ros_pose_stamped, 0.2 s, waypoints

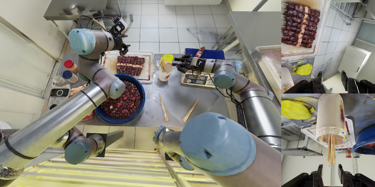R 570 -255 254, 39 84 -38, -91 41 -3, 37. L 622 56 368, 69 -34 -64, 73 26 64, 44. Camera 166 -49 812, 30 3 -95, 4 -100 -2
right_pose: {position: {x: 0.5695, y: -0.2546, z: 0.2537}, orientation: {x: -0.459, y: 0.693, z: 0.290, w: 0.474}}
right_gripper: {position: 0.0373}
left_pose: {position: {x: 0.6217, y: 0.0559, z: 0.3681}, orientation: {x: 0.598, y: 0.681, z: 0.109, w: 0.408}}
left_gripper: {position: 0.0442}

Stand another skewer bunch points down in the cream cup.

right_pose: {position: {x: 0.5625, y: -0.2671, z: 0.2786}, orientation: {x: -0.460, y: 0.691, z: 0.289, w: 0.476}}
right_gripper: {position: 0.0443}
left_pose: {position: {x: 0.6215, y: 0.0559, z: 0.3679}, orientation: {x: 0.598, y: 0.682, z: 0.109, w: 0.408}}
left_gripper: {position: 0.0435}
